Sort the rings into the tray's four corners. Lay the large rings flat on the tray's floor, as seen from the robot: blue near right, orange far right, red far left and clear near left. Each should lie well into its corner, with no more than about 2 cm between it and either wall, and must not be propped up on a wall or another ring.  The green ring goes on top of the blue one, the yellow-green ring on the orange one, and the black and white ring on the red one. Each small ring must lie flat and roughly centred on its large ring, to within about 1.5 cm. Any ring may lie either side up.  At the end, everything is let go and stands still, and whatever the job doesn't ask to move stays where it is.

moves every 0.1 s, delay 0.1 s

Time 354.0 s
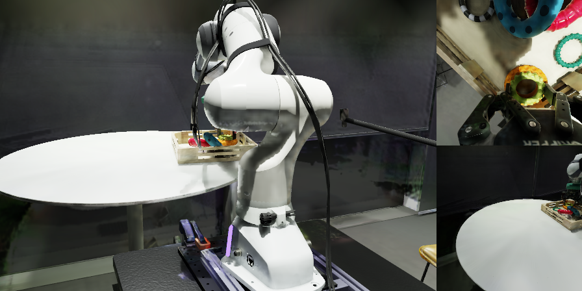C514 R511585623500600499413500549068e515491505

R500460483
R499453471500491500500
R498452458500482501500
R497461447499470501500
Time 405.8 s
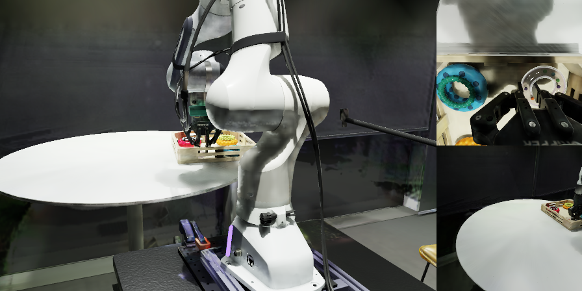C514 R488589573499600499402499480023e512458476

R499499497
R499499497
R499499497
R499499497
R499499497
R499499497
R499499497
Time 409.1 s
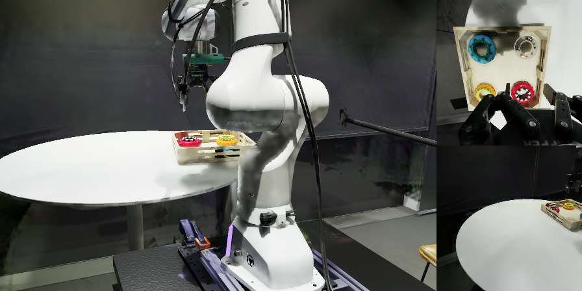C514 R482545589499600502402500481069e514455472

R494497522497500499514
R495504515497500500505
R497507510497500500500
R498507507
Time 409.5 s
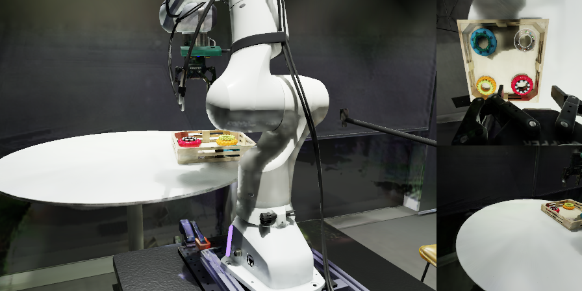C514 R481541593500600502402501481088e512457476

R498506506
R498505506
R498505506
R498504505
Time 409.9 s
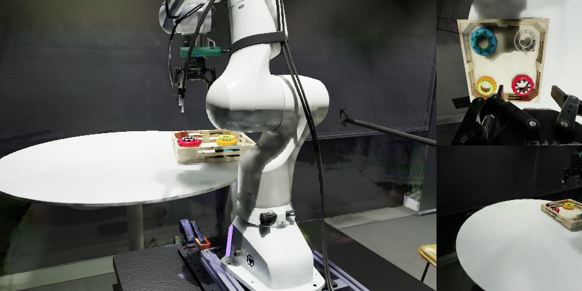C514 R481542594501600501402501482088e511459477

R497502503
R496500500
R497498499
R498498498
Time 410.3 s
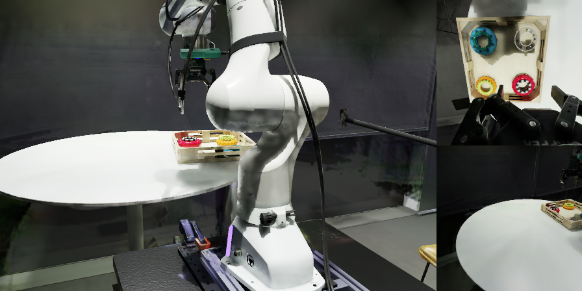C514 R481543596501600500402501482088e511460479

R499499498
R500500498
R501500498
R501500498
R501500498
R501500498
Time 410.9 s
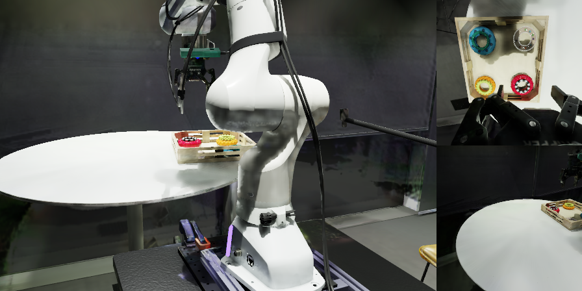C514 R480542596500600500402500482088e511460479

R500500498
R500500498
R500500498
R500500498
R501500498
R501500498
R501500498
R500499498
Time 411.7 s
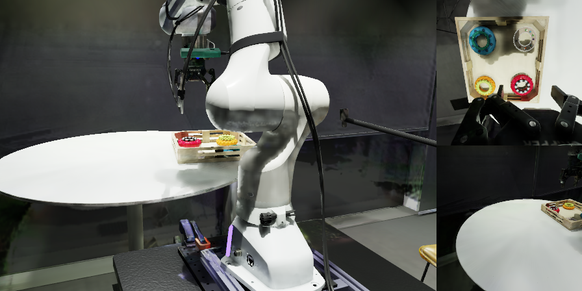C514 R481543596500600500402500481088e511460479

hold
hold
hold
hold
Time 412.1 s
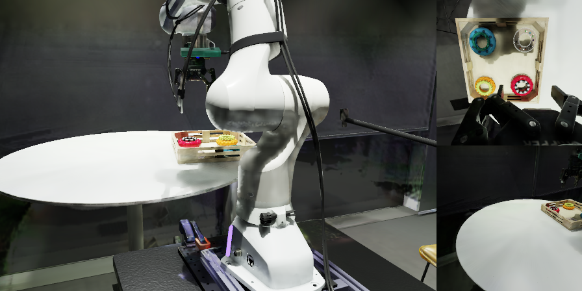C514 R481542595500600499402500482088e511460479

done
